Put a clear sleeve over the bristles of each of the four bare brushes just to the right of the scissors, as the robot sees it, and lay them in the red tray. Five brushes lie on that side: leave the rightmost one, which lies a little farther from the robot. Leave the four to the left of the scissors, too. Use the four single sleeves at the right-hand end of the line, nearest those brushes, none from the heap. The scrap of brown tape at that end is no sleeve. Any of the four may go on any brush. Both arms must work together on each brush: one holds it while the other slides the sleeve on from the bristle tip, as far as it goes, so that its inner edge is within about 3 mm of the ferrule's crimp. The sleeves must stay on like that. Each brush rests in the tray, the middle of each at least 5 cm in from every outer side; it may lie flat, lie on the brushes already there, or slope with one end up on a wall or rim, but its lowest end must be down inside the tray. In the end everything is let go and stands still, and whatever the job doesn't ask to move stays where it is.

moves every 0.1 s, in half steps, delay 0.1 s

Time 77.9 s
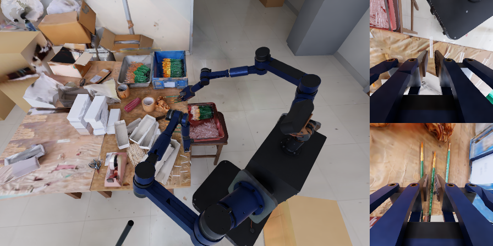C553 R489764509445578529479453586013 L503764390499600500520501402013

R500472500
R500486500
R498496500
hold
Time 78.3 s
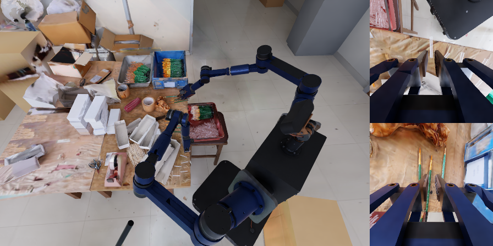C553 R489760509444578529479453586013 L503764390499600500520501402013

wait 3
R506502503490500503500
R511504505480502504500
R513506511478504504500
R507504507488502501500
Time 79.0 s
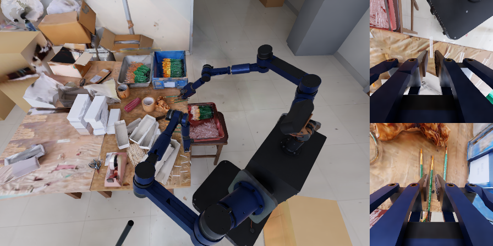C553 R491761509443579520481463591013 L503764390499600500520501402013

R509504505488502501500
R508502503484500504500
R511502509482502504500
R509502507484504504500
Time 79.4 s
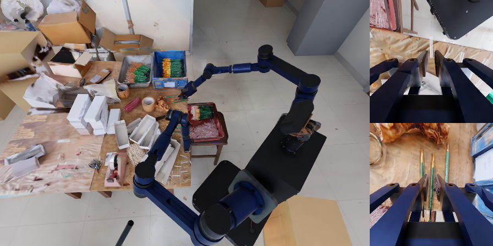C553 R492761510441580511482474595013 L503764390499600500520501402013

R509502505486502504500
R508502503488500503500
R506502503488502501500
R504502504490502501500
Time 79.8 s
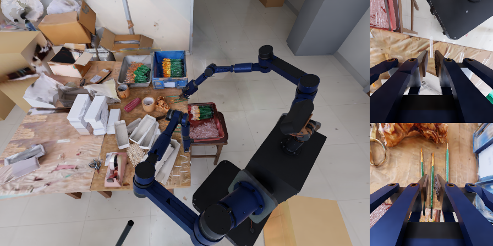C553 R493761511439579505484481597013 L503764390499600500520501402013

R504502504492502503500
R506502501492502501500
R504502504492500501500
hold
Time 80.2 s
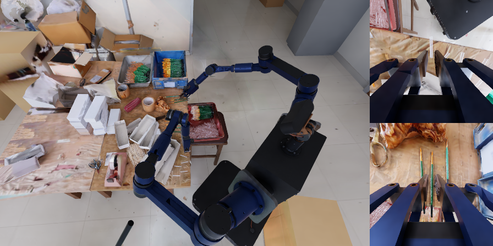C553 R494761511438579501484487598013 L503764390499600500520501402013

R504502500494502501500
R504500500492502501500
R504502502492500503500
R504502502492500503500
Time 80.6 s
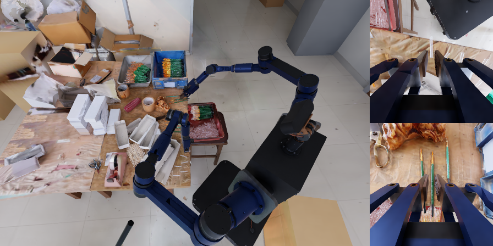C553 R494762511437578497485491598013 L503764390499600500520500402013

R506502503490502501500
R504500504490502501500
R504502502492500501500
R504502502492500503500
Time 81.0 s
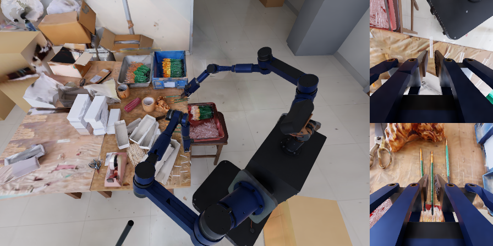C553 R496762512436577492486498599013 L503764390499600500520500402013

hold
hold
hold
hold
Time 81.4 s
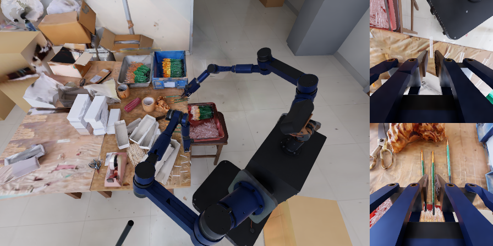C553 R496762512436576491486500599013 L503764390499600500520500402013

R498502500 L500502502
R498504500 L500504502
R498506500 L500504500
R498506500 L500504500
R498504500 L500504502
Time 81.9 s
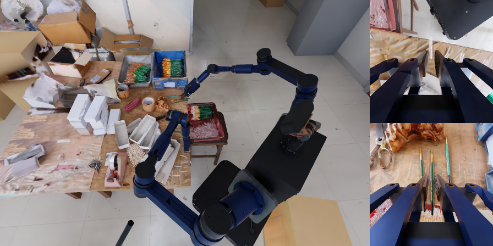C553 R496763512436576491486500599013 L503764390500600500520500402013

R498504500 L500504502
R498506500 L500506500
R496506500 L500506500
R496504500 L500504502
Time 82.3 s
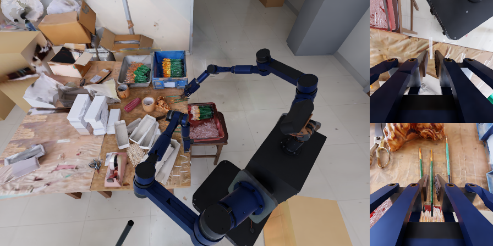C553 R495764513436576491486500599013 L503765390500600500520500402013

R498504500 L500504502
R498504500 L500504500
R498504500 L500504500
hold
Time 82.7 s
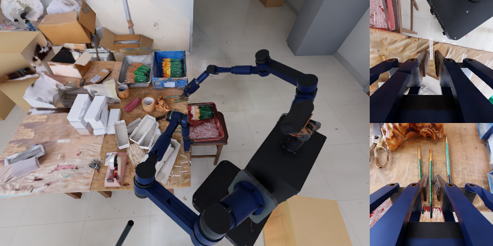C553 R495764513436576491486500599013 L503766390500600500520500402013

hold
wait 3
R498502500 L500502500
R498504498 L500504500
R498504496 L500504500
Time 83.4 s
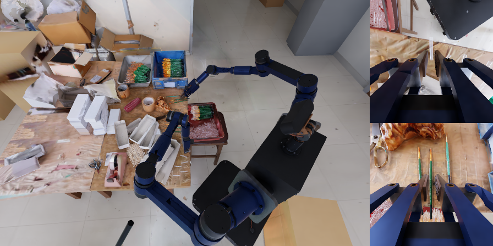C553 R495765513436576491486500599013 L503766390500600500520500402013

R500504498 L498504500
R498504500 L498504500
R498506502 L500504500
R498506500 L500504500
